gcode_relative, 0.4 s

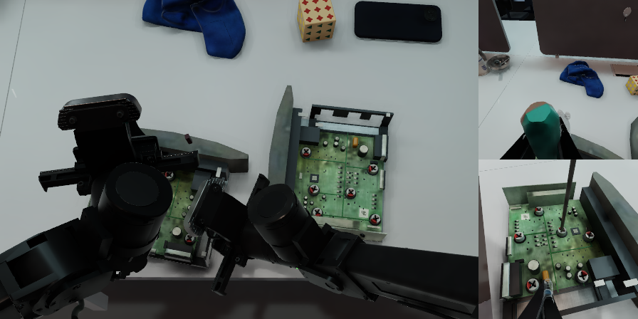R 230 70 64, 33 77 -55, 92 -39 1, 0. L 299 150 263, 94 13 -32, 13 -99 -1, 19. Camera 11 -2 847, 38 2 -93, 0 -100 -2

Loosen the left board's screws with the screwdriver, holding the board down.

T2 G91 G1 X-0.4 Y0.1 Z0.1 A0.3 B-0.1 C-0.2 S0.0
